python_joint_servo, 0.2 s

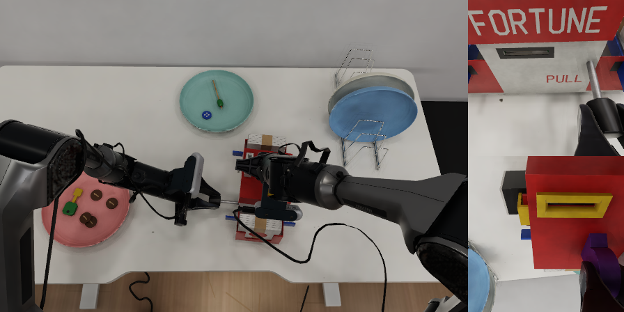R joints 45 104 -53 -50 29 -87, 321 -90 159, 51 1 -86, 9 99 6, 14. L joints -17 132 -54 89 -53 -18, 278 28 67, -8 -81 -58, -99 10 0, 22. Camera -2 1 854, 44 -2 -90, -1 -100 2
right.servo_j([0.793, 1.814, -0.934, -0.880, 0.501, -1.519])
right.gripper.move(0.014)
left.servo_j([-0.305, 2.301, -0.943, 1.555, -0.919, -0.323])
left.gripper.move(0.022)

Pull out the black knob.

right.servo_j([0.785, 1.818, -0.920, -0.886, 0.519, -1.542])
right.gripper.move(0.000)
left.servo_j([-0.367, 2.312, -0.971, 1.516, -0.903, -0.357])
left.gripper.move(0.007)
